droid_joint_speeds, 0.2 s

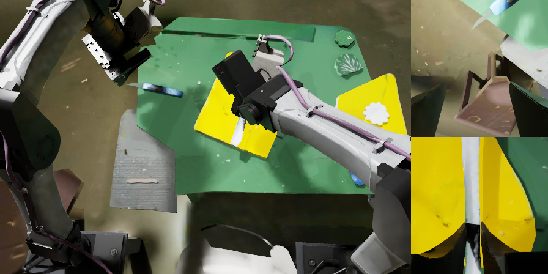R joints 41 109 77 -33 26 51, 355 -73 66, 57 -9 -82, -25 -97 -6, 17. L joints -11 123 115 -76 0 39, 412 254 124, 11 -2 -99, -76 -64 -7, 78. Camera 54 2 723, 31 4 -95, 5 -100 -2

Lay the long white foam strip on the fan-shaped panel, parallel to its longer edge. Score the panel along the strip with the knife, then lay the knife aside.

[0.06, 0.48, 0.69, -0.39, 0.08, 0.25, 1.00, 0.15, 0.09, 0.12, -0.03, 0.02, -1.67, 0.10]
